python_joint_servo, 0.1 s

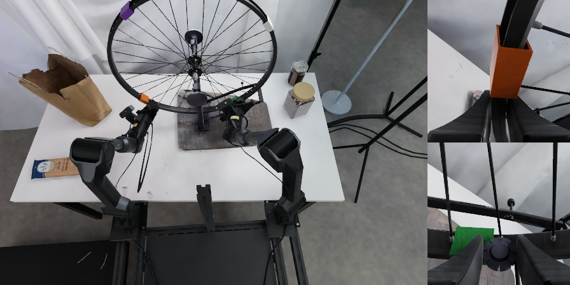R joints 39 109 -52 67 -52 -78, 442 -145 173, 94 -17 -29, 6 -78 63, 28. L joints -11 102 -32 3 -55 -47, 432 223 181, 97 -20 -17, -2 -71 70, 13. Camera -192 -48 1021, 46 1 -89, -2 -100 -2
right.servo_j([0.678, 1.905, -0.915, 1.173, -0.906, -1.355])
right.gripper.move(0.028)
left.servo_j([-0.192, 1.773, -0.556, 0.056, -0.963, -0.812])
left.gripper.move(0.013)

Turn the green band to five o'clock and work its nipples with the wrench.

right.servo_j([0.629, 1.840, -0.887, 1.124, -0.768, -1.416])
right.gripper.move(0.000)
left.servo_j([-0.192, 1.773, -0.555, 0.055, -0.964, -0.810])
left.gripper.move(0.009)
